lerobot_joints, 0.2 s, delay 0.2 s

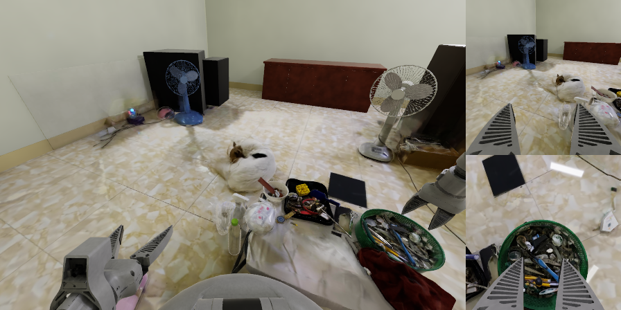R joints 47 -73 -121 -47 151 -56 -38, 470 -649 150, 15 -9 -98, -77 -63 -6, 69. L joints 128 -3 -7 -164 -5 16 -6, 337 246 281, 94 -3 -34, -2 -100 2, 119. Base. Camera 35 25 711, 84 -1 -55, -1 -100 0
{"right_j1.pos": 46.9, "right_j2.pos": -72.8, "right_j3.pos": -120.7, "right_j4.pos": -47.5, "right_j5.pos": 151.2, "right_j6.pos": -55.8, "right_j7.pos": -38.0, "right_grip.pos": 57, "left_j1.pos": 128.2, "left_j2.pos": -2.7, "left_j3.pos": -7.4, "left_j4.pos": -164.4, "left_j5.pos": -5.4, "left_j6.pos": 16.1, "left_j7.pos": -6.3, "left_grip.pos": 99, "forward.pos": 0.0, "left.pos": 0.0, "turn_left.pos": 0.0}

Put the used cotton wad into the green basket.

{"right_j1.pos": 47.3, "right_j2.pos": -72.7, "right_j3.pos": -120.6, "right_j4.pos": -47.5, "right_j5.pos": 151.5, "right_j6.pos": -56.1, "right_j7.pos": -38.6, "right_grip.pos": 59, "left_j1.pos": 128.2, "left_j2.pos": -2.7, "left_j3.pos": -7.4, "left_j4.pos": -164.4, "left_j5.pos": -5.4, "left_j6.pos": 16.1, "left_j7.pos": -6.3, "left_grip.pos": 99, "forward.pos": 0.0, "left.pos": 0.0, "turn_left.pos": 0.0}
